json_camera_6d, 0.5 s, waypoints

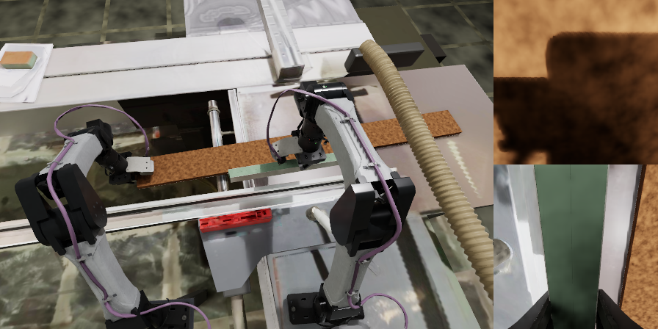R 161 -6 690, 0 54 84, -18 -83 53, 27. L -388 46 819, 9 44 89, 19 87 -45, 30. Camera 760, 3 -42 -91
{"right": {"position": [0.161, -0.006, 0.690], "rotation": [-0.984, 0.151, -0.097, -0.179, -0.830, 0.528], "gripper": 0.027}, "left": {"position": [-0.388, 0.046, 0.819], "rotation": [0.977, -0.214, 0.005, 0.193, 0.873, -0.449], "gripper": 0.030}}

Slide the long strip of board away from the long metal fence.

{"right": {"position": [0.112, 0.016, 0.658], "rotation": [-0.989, 0.122, -0.088, -0.149, -0.870, 0.471], "gripper": 0.000}, "left": {"position": [-0.300, 0.030, 0.809], "rotation": [0.969, -0.229, -0.097, 0.169, 0.893, -0.418], "gripper": 0.030}}
